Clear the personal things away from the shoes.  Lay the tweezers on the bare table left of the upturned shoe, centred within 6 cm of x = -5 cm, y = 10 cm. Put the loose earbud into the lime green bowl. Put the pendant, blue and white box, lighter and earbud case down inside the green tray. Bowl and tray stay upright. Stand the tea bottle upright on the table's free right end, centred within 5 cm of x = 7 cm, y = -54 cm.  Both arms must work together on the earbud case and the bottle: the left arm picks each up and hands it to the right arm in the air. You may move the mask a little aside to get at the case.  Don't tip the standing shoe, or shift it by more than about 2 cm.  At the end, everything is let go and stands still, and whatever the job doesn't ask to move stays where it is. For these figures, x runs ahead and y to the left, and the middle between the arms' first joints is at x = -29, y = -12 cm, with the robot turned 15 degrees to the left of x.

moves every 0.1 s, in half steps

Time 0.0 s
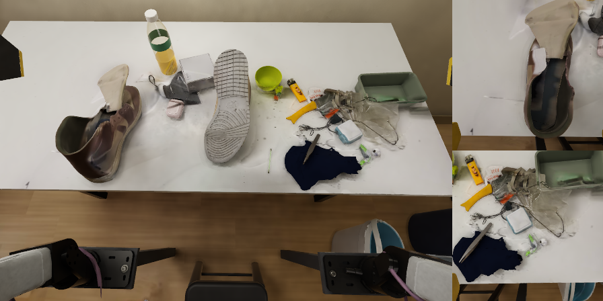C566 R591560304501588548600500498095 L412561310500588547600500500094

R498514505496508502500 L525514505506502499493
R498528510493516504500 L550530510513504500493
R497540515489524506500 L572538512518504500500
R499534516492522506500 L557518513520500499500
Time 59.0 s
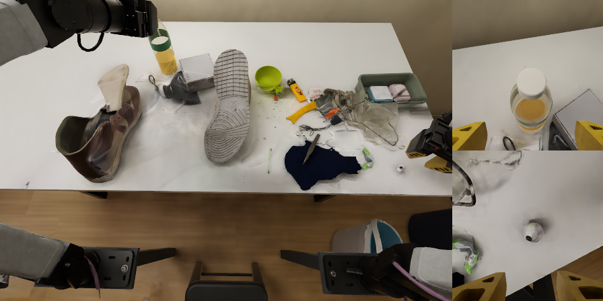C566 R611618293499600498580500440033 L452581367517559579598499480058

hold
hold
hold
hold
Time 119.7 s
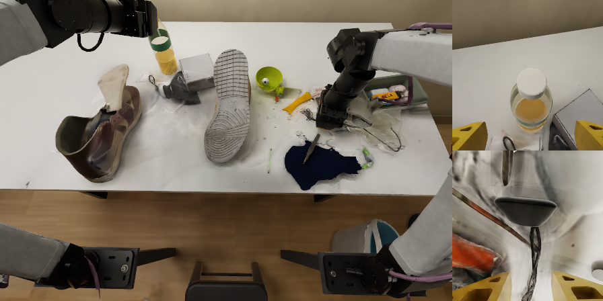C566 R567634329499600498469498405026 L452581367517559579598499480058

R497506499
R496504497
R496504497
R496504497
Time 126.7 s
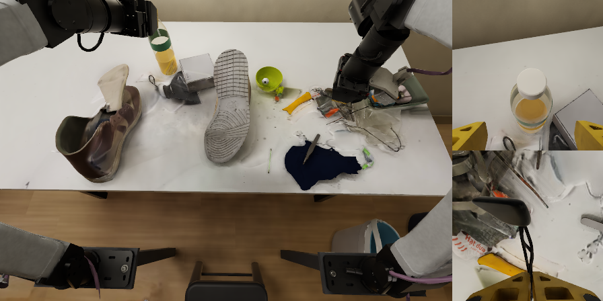C566 R570612333500600502468502405001 L452581367517559579598499480058

R577480513495478498500
R583500520493472499500
R565518515492474498500
R567530519490472498500
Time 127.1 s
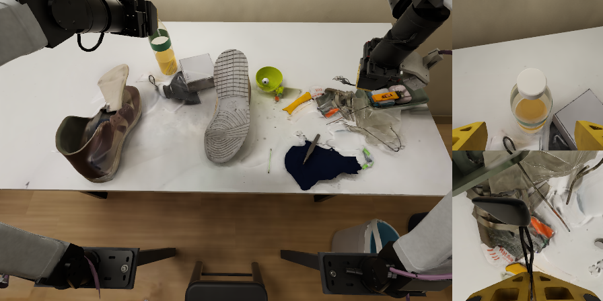C566 R582607337500600504475504403001 L452581367517559579598499480058

R569528523490470498500
R561522525495474498500
R569522524496474500500
R573524522496472500500
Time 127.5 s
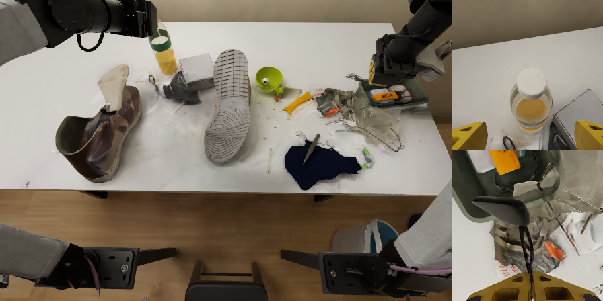C566 R590607341501600504484504401001 L452581367517559579598499480058

R562524524496474500500
R568528525494474501500
R567530523494472501500
R557528522494474501500
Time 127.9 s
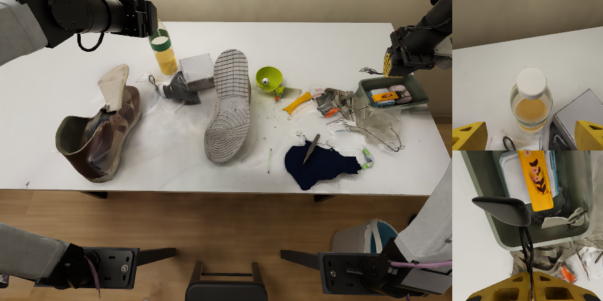C566 R602607347502600506495506400001 L452581367517559579598499480058

R556532516494476501500
R549532512492478502500
R546534514494480501500
R537534510495484503500
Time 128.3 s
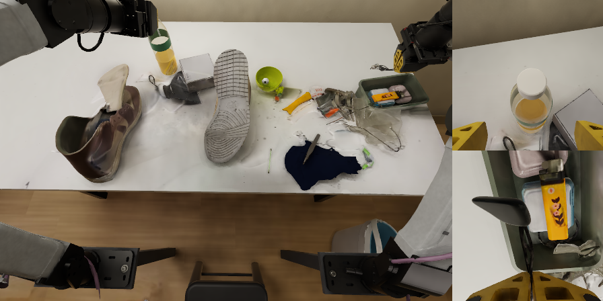C566 R609608351502600507503507400001 L452581367517559579598499480058

R530538502493488504500
R527538504495490503500
R524538507496492502500
R523540508496494502500
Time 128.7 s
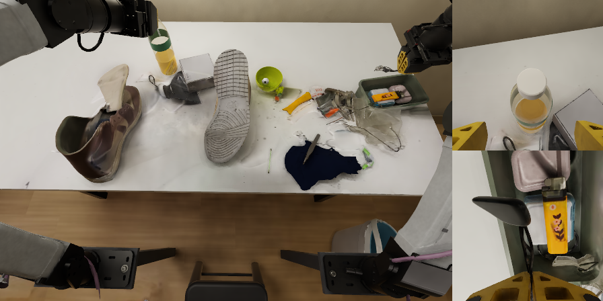C566 R613609351503600506506506400001 L452581367517559579598499480058

R523540508
R525540509
R527538508
R522536507
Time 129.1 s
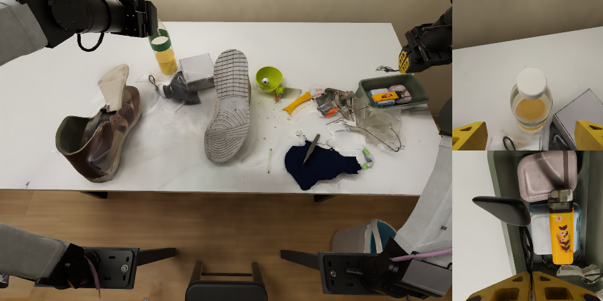C566 R615611353503600507506507400001 L452581367517559579598499480058

R514534501
R510532497496498505500
R508532498
R509532500
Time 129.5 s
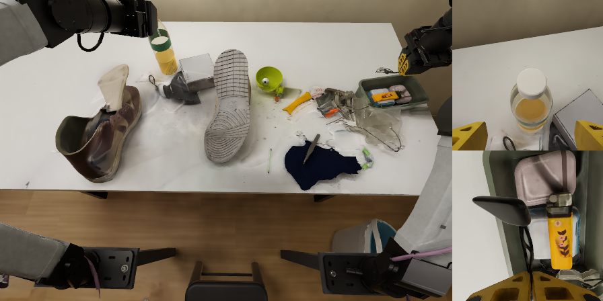C566 R615612352502600505506505400001 L452581367517559579598499480058

R508524502
R510518506
R509518504
R509518504
R509518504
R509518504
R509518504
R509518504
R509518504
R509518504
R509518504
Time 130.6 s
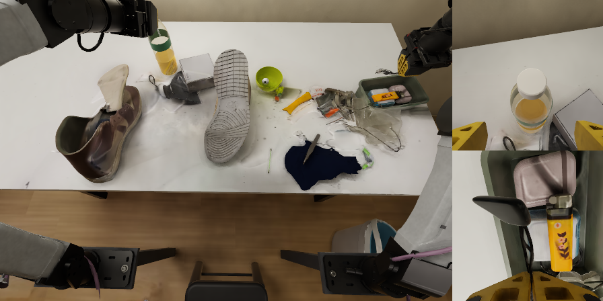C566 R616613353502600506506506400001 L452581367517559579598499480058

R508518502
R504518503
R499516503
R497512504
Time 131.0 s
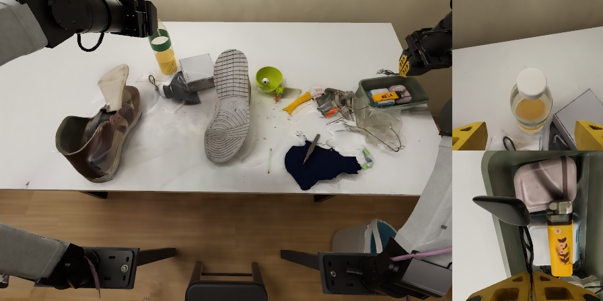C566 R617613353502600506507506400001 L452581367517559579598499480058

R499514503
R499512503
R499512503
R499514503
R499514503
R499512503
R499512503
R499512503
R499512503
R495526498495496503500
R493540495489492506500
R493556495488494507500
R493564495488494507500
R494562497488496507500
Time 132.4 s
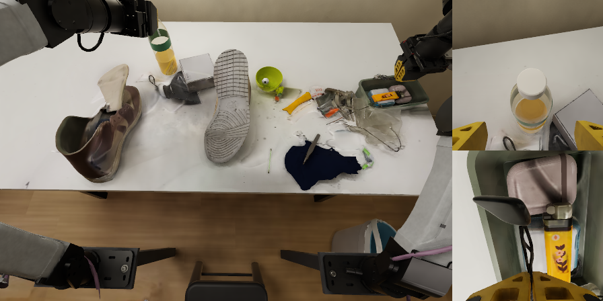C566 R616618352501600502508502400001 L452581367517559579598499480058

R495556498489498506500
R495548503493498504500
R495540503
R496534505
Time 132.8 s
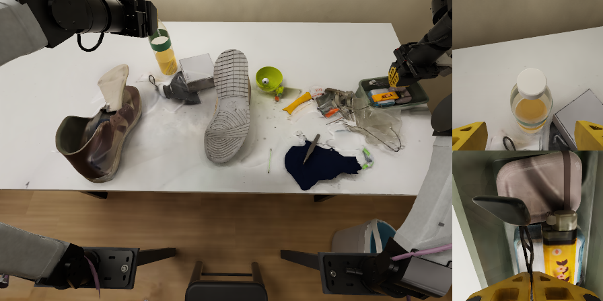C566 R616623351500600498509498400001 L452581367517559579598499480058

R495534503
R496528505
R496526505
R496518505
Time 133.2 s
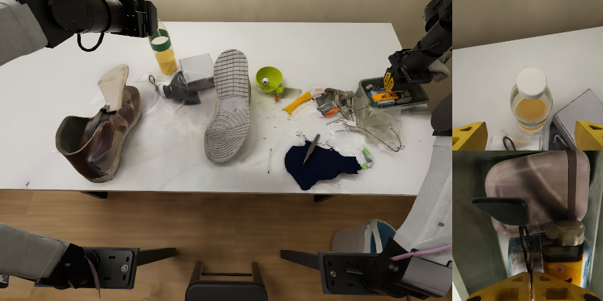C566 R616627351499600497509497400001 L452581367517559579598499480058

R497508506
R496504505
R495502503
R496502500
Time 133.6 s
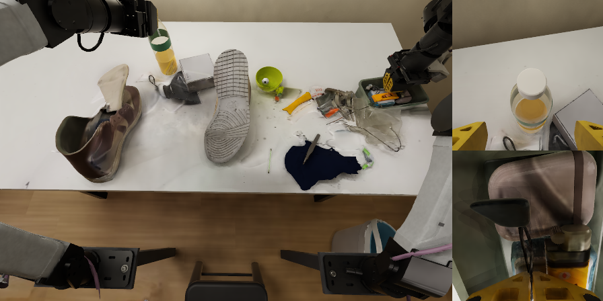C566 R616628351499600498509498400001 L452581367517559579598499480058

R496502500
R494502501
R495500503
R495498503
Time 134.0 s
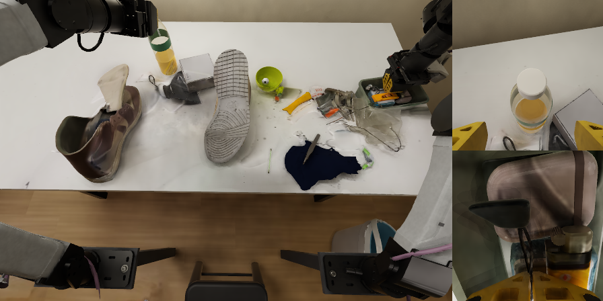C566 R616628351499600497509498400001 L452581367517559579598499480058

R495498503
R495498503
R496498502
R495498503
R496498502503498501513
R496498502503498501513
R496498500501498502509
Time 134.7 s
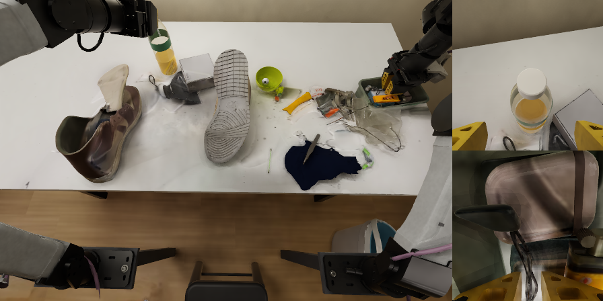C566 R616629351499600497509497400013 L452581367517559579598499480058

R495496503
R495496503
R495496503
R495462503506498499500
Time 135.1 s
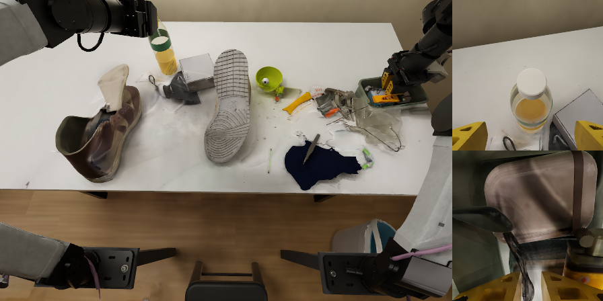C566 R616629351499600497509497400013 L452581367517559579598499480058

R496428502512498498500
R493400504518498495500
R491374505524498494500
R462388500518490495500
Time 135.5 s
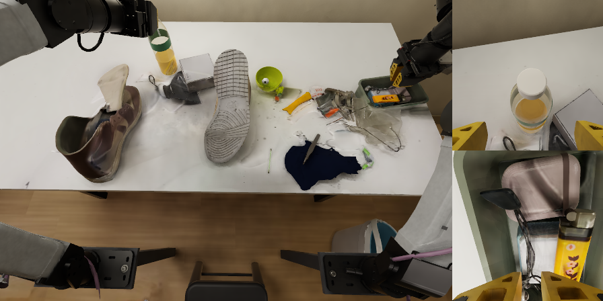C566 R616618352502600504509504401013 L452581367517559579598499480058

R436416495510482497500
R431454494502480499500
R416486490496476502509
R414498487494476501509
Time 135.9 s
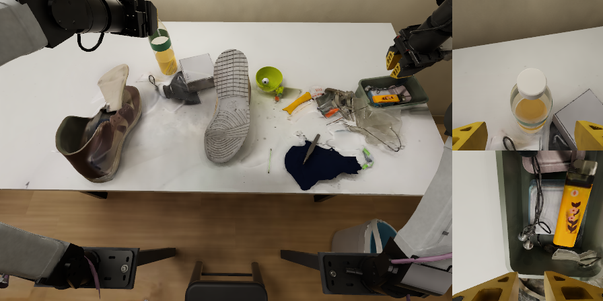C566 R606611351502600506519505402019 L452581367517559579598499480058

R409496487496474500505
R428484497502478499500
R428480500504478500505
R428482500503476501505
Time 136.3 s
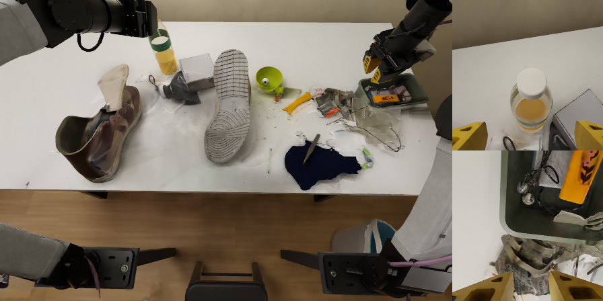C566 R594612349500600502530502405024 L452581367517559579598499480058

R416486495500474500500
R427488495500478500500
R420488490498476501506
R422486489498476501506
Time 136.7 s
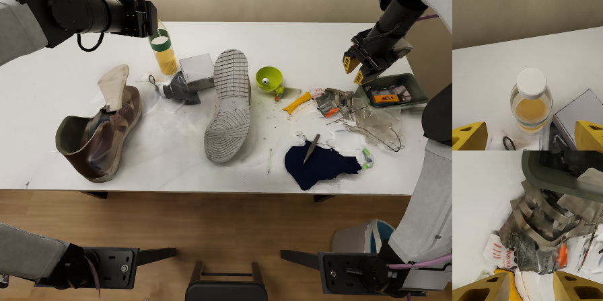C566 R582612350500600501541501409030 L452581367517559579598499480058

R413486485498474501500
R427486487498478501500
R425492486496478502505
R428498484496480500505
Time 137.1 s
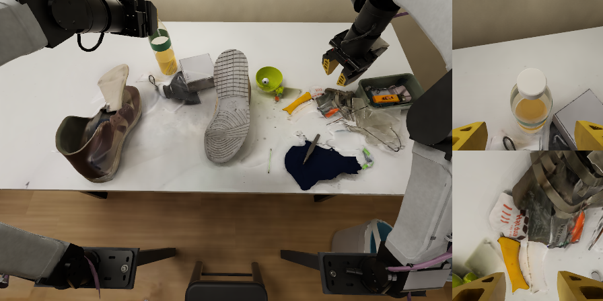C566 R570612348500600500552500415034 L452581367517559579598499480058

R427502487496478500500
R442502490496482502500
R453512493498490501500
R466522495
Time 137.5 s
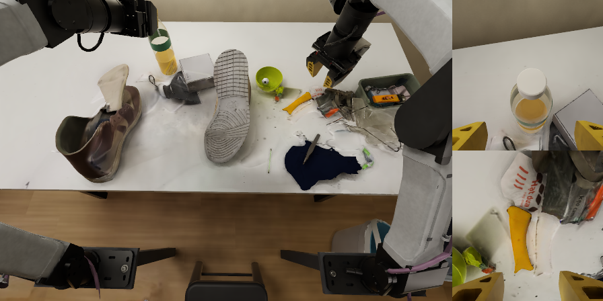C566 R561613347500600499559499419036 L452581367517559579598499480058

R469530496
R470532495
R470526498
R473520501
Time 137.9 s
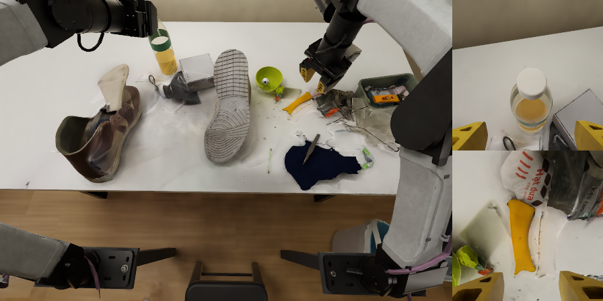C566 R558616346500600498560498420036 L452581367517559579598499480058

R476516501
R478518501
R478520498
R480518497
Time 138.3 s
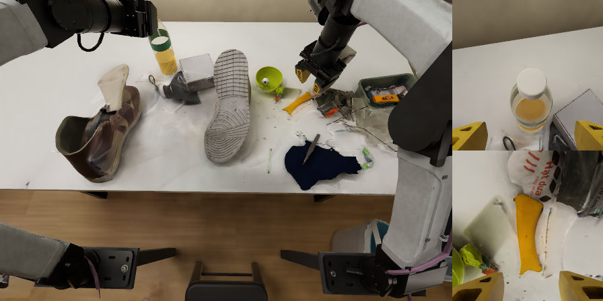C566 R556618346500600499560499420036 L452581367517559579598499480058

R485514497
R487512498
R491510496
R491510496
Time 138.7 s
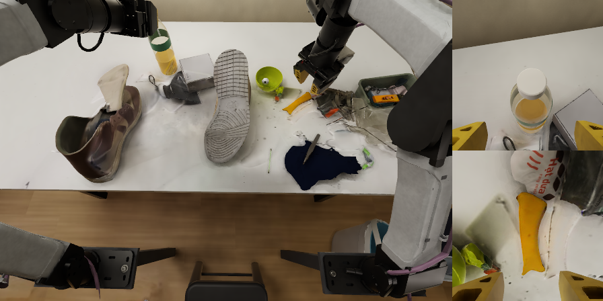C566 R555618347500600499560499420036 L452581367517559579598499480058

R491510496
R491510496
R491510496
R491510496
R491510496
R491510496
R493508495
R494508497
R494508497
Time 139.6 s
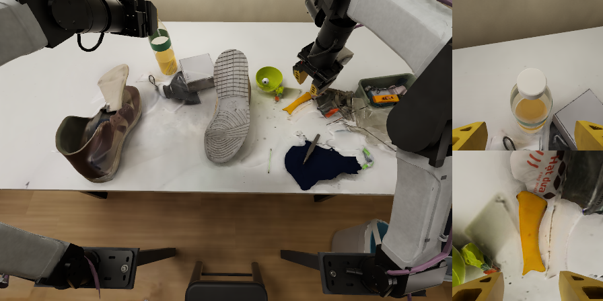C566 R555619347500600499559499420036 L452581367517559579598499480058

R494506497
R494506497
R494506497
R494506497
R494506497
R494506497
R494506497
R494506497
R496506497
R499504498
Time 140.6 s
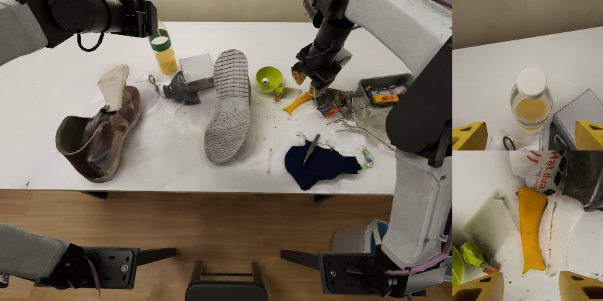C566 R554619346500600499559499419036 L452581367517559579598499480058

hold
hold
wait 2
R500520500
R501540502
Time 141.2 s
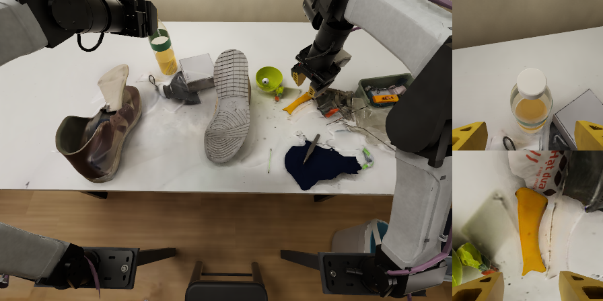C566 R554620346500600498559499419036 L452581367517559579598499480058

R499550503
R499546507
R498538513
R498534513
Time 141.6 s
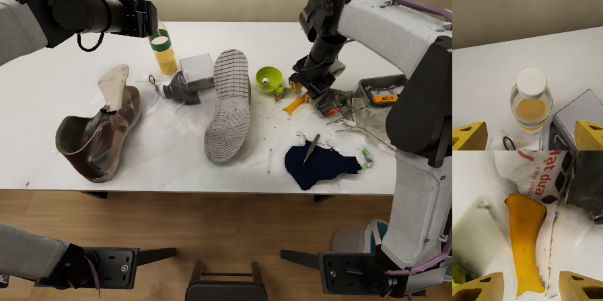C566 R554627345500600497559497419036 L452581367517559579598499480058

R499530512
R499530507
R500528504
R500528504
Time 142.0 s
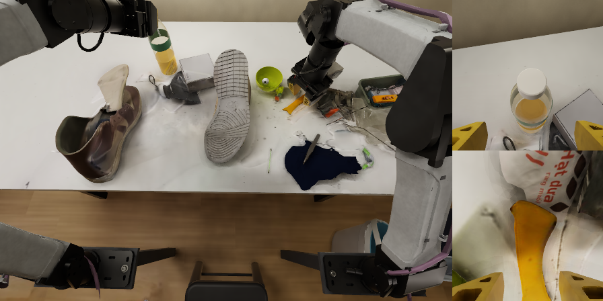C566 R554630346500600499559500419036 L452581367517559579598499480058

R500530504
R501528502
R502528499
R502524499
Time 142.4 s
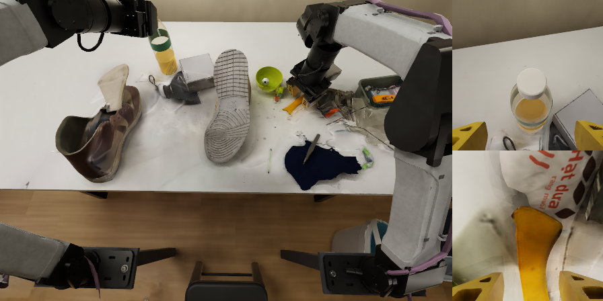C566 R554632346500600500559500419036 L452581367517559579598499480058

R502520499
R500518500
R502516499
R502514499
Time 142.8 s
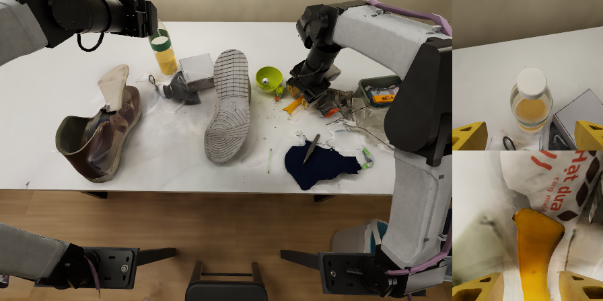C566 R554633346500600500559500419036 L452581367517559579598499480058

R502514499
R502514499
R502514499
R502514499
R502514499
R502512499
R500504500
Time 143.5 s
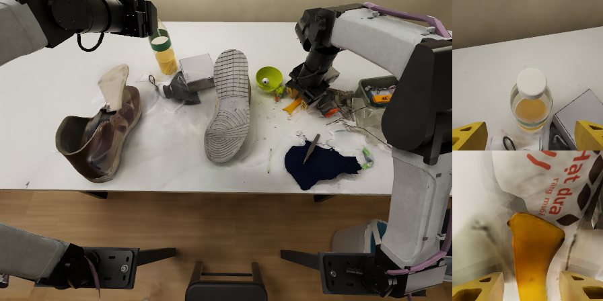C566 R554635346500600498559499419036 L452581367517559579598499480058

R501500502
hold
R501500502500500500495
R501500502500500500495
R501500502500500500492
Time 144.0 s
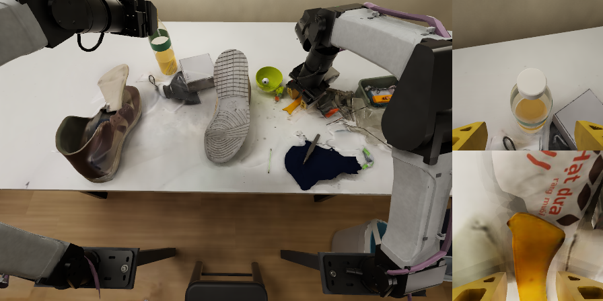C566 R554635346500600498559499419030 L452581367517559579598499480058

R501500502500500500492
R501500502500500500492
R501500502500500500492
R501500502500500500492
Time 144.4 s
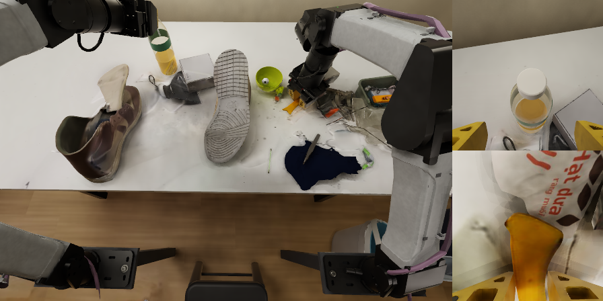C566 R554635346500600498559499419020 L452581367517559579598499480058

R501498502500500500492
R501498502500500500495
R501498502500500500495
R501498502500500500506
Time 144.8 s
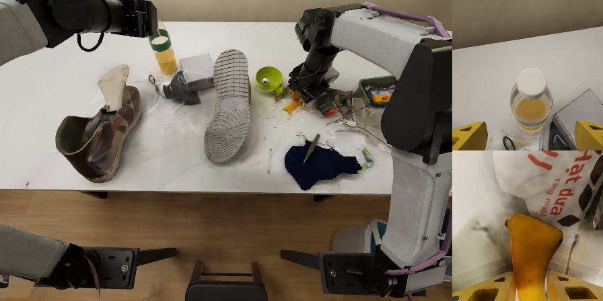C566 R554635346500600498559499419020 L452581367517559579598499480058

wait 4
R502488492
R505478484
R507476471
R512474462500504500500
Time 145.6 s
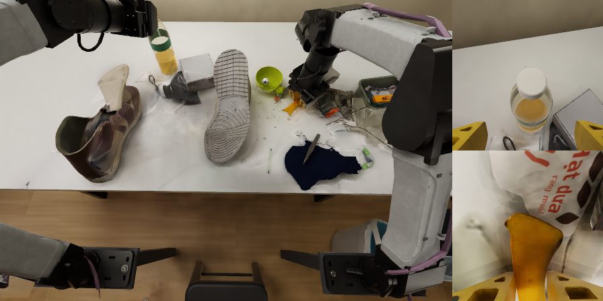C566 R554635345500600498559498419020 L452581367517559579598499480058

R509474466
R507476478505506502500
R506478486507506501500
R506480486507508501500
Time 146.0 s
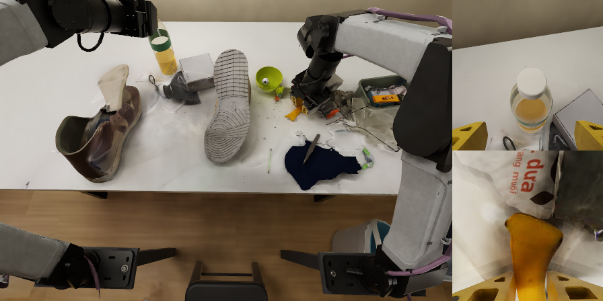C566 R555635340501600495558496418020 L452581367517559579598499480058

R505482488507508501500
R505486493507506501500
R504492495505504502500
R504496498
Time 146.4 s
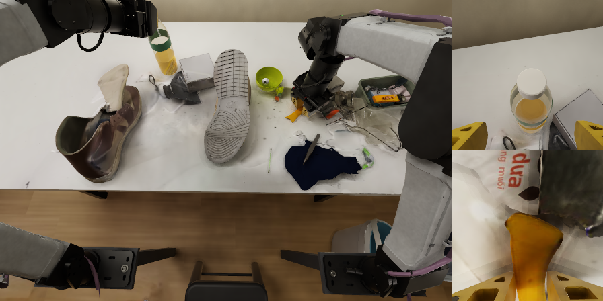C566 R555635339500600496556497417020 L452581367517559579598499480058

R505496497
R505496497
R505496497
R505496497
R505496497
R504496498
